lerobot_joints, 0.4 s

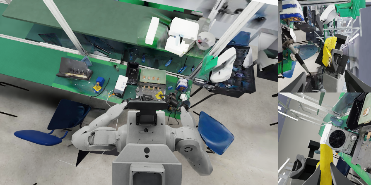R joints 36 -29 -4 128 -84 -41 20, 347 -143 272, 52 85 -3, 32 -23 -92, 11. L joints -7 43 -38 -128 114 22 -7, 327 -53 270, 30 -95 -10, -3 -12 99, 57. Camera 8 28 1436, 30 1 -95, 1 -100 -1
{"right_j1.pos": 35.6, "right_j2.pos": -29.2, "right_j3.pos": -4.5, "right_j4.pos": 128.0, "right_j5.pos": -84.4, "right_j6.pos": -41.1, "right_j7.pos": 19.9, "right_grip.pos": 13, "left_j1.pos": -7.4, "left_j2.pos": 42.8, "left_j3.pos": -37.9, "left_j4.pos": -128.4, "left_j5.pos": 113.9, "left_j6.pos": 21.5, "left_j7.pos": -7.2, "left_grip.pos": 63}

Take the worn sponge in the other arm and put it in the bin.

{"right_j1.pos": 35.6, "right_j2.pos": -29.0, "right_j3.pos": -4.2, "right_j4.pos": 128.1, "right_j5.pos": -85.5, "right_j6.pos": -40.9, "right_j7.pos": 18.9, "right_grip.pos": 9, "left_j1.pos": -7.5, "left_j2.pos": 42.7, "left_j3.pos": -37.9, "left_j4.pos": -128.6, "left_j5.pos": 113.4, "left_j6.pos": 21.4, "left_j7.pos": -7.1, "left_grip.pos": 65}
